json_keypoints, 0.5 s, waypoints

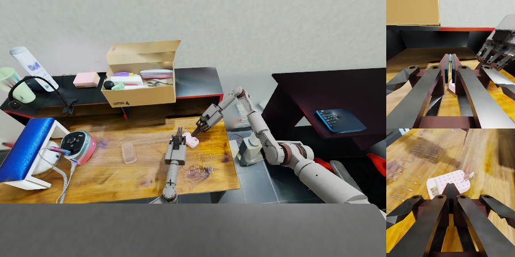R 584 -13 43, -31 63 -71, 90 44 1, 0. L 564 57 109, 98 -7 -17, -7 -100 2, 5. Base. Head 0 55. Camera 114 -3 765, 58 -1 -82, 0 -100 1
{"right": {"points": [621.3, -89.3, 128.0, 575.3, -17.6, 42.9, 593.2, -8.7, 43.1]}, "left": {"points": [446.1, 65.5, 129.7, 563.3, 45.0, 109.5, 564.9, 69.5, 109.0]}, "base": [0.0, 0.0, 0.000], "head": [0.000, 0.958]}

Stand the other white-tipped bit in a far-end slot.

{"right": {"points": [619.9, -89.2, 126.6, 573.8, -18.0, 41.1, 591.8, -9.1, 41.2]}, "left": {"points": [459.1, 61.4, 116.7, 577.4, 42.8, 103.3, 578.8, 63.8, 103.3]}, "base": [-0.3, 0.1, 0.000], "head": [0.000, 0.956]}
